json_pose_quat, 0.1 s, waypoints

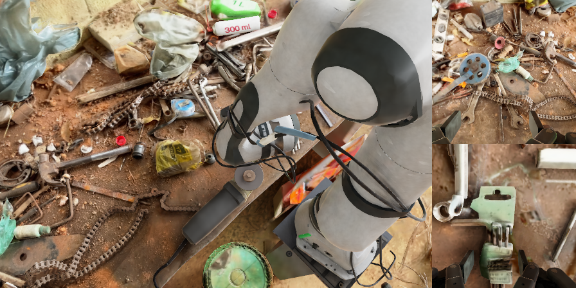R 282 -331 18, -5 5 -100, -24 -97 -4, 62. L 345 384 396, 46 0 -89, 4 -100 2, 89. Camera 69 9 970, 30 -28 -91, -68 -73 0
{"right": {"position": [0.282, -0.331, 0.018], "rotation": [0.022, -0.992, 0.118, 0.026], "gripper": 0.062}, "left": {"position": [0.345, 0.384, 0.396], "rotation": [0.007, 0.971, 0.023, 0.239], "gripper": 0.089}}

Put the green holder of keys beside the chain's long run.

{"right": {"rotation": [0.023, -0.992, 0.118, 0.026], "gripper": 0.024}}
